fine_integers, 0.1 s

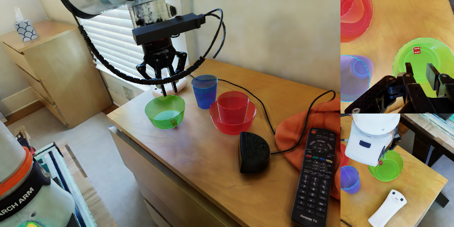R 397 55 105, -6 -21 -98, -94 33 -1, 27. Camera 124 -399 431, 39 69 -61, 78 -60 -17
39724,5546,10511,17071,-24169,2038,2706

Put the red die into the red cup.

38920,6207,9112,18545,-23182,2170,2785
